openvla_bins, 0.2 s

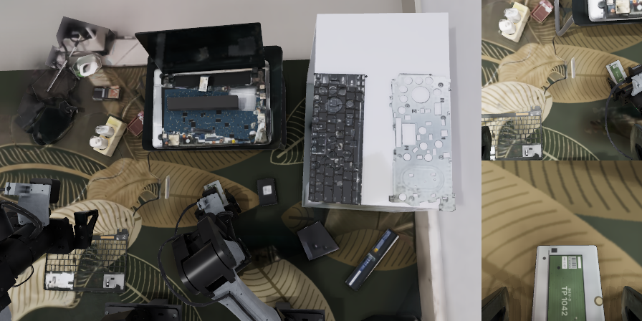R -80 116 1078, -23 -60 77, 91 -42 -5, 79. L -337 105 685, 12 -29 95, 99 2 -12, 98. Camera 1091, -12 -15 -98

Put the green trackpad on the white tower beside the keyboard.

128 128 131 128 128 128 204 128 128 128 128 128 128 255
